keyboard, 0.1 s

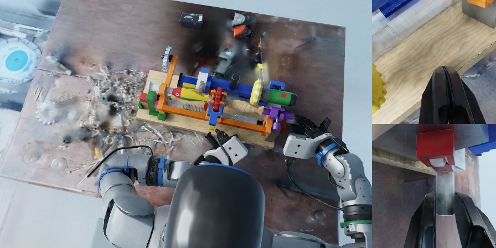R 270 807 272, -39 50 77, 14 -80 59, 17. L 122 834 237, 55 42 72, 66 30 -68, 0. Camera 859, 0 95 31, 100 0 0

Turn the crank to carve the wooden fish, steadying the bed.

R> a2 f3 s5 x16
